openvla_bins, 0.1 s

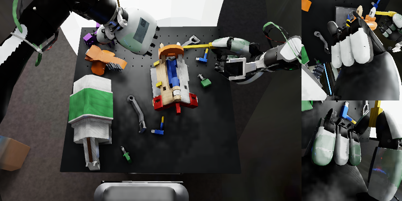R 189 -159 723, -54 -75 37, -2 -43 -90, 12, tips 41 90 66, 43 55 74, 23 76 1, 39 72 -12, 53 71 -25. L -82 -152 660, -40 43 81, 92 23 33, 64, tips 31 -118 78, 35 -30 87, 15 -76 10, 30 -76 -4, 44 -76 -15. Camera 700, -3 -39 -92

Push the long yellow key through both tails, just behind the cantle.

127 128 128 128 128 128 0 128 128 128 128 128 128 128 128 128 128 128 128 128 128 128 128 128 128 128 128 128 190 128 128 128 128 128 128 128 128 128 128 128 128 128 128 128
